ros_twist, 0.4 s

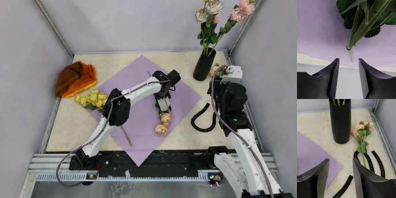R 313 -316 245, 97 -12 -20, -12 -99 0, 40. L 414 -53 41, 34 5 -94, -29 96 -6, 36. Camera -112 -20 851, 49 3 -87, 0 -100 -3

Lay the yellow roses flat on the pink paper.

right_twist: {linear: {x: 0.000, y: 0.000, z: 0.000}, angular: {x: 0.00, y: 0.00, z: 0.00}}
right_gripper: {position: 0.042}
left_twist: {linear: {x: -0.025, y: -0.004, z: 0.067}, angular: {x: 0.00, y: 0.00, z: 0.00}}
left_gripper: {position: 0.035}
